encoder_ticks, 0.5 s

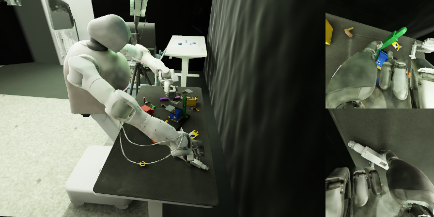R joints 81 -34 -25 27 -128 -32 31, 589 -360 18, 29 -20 -94, -75 -66 -9, 36, tips -53 -73 197, -52 -117 196, -28 -79 96, -7 -84 89, 10 -90 78. L joints 66 -47 12 90 132 -40 6, 509 78 149, 85 -40 -35, -48 -85 -20, 30, tips -44 74 195, -42 112 194, -26 77 97, -6 79 93, 13 85 83. Camera 473 -1095 816, -6 84 -53, 100 7 0
2975,1661,1768,2354,597,1683,2400,36,-53,-73,197,-52,-117,196,-28,-79,96,-7,-84,89,10,-90,78,2799,1516,2183,3077,3551,1597,2117,30,-44,74,195,-42,112,194,-26,77,97,-6,79,93,13,85,83

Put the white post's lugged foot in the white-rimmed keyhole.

2977,1661,1768,2355,595,1685,2398,0,-51,-78,195,-49,-112,195,-28,-80,96,-7,-84,89,10,-90,78,2799,1516,2183,3077,3551,1597,2117,34,-44,74,195,-42,112,194,-26,77,97,-6,79,93,13,85,83
